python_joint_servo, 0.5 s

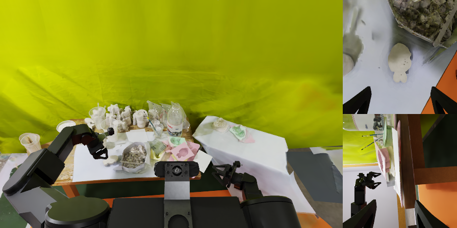R joints -11 22 3 -57 -108 16 66, 450 -237 21, 51 85 -12, -9 -8 -99, 48. L joints 48 -43 -48 62 54 -51 -63, 509 309 103, 16 -29 -94, -87 -49 0, 73. Camera -175 36 961, 74 -5 -67, -4 -100 3
right.servo_j([-0.193, 0.377, 0.056, -1.000, -1.876, 0.274, 1.160])
right.gripper.move(0.048)
left.servo_j([0.844, -0.758, -0.839, 1.082, 0.938, -0.898, -1.095])
left.gripper.move(0.073)

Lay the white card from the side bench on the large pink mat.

right.servo_j([-0.060, 0.425, 0.001, -1.305, -1.856, 0.091, 1.011])
right.gripper.move(0.070)
left.gripper.move(0.074)
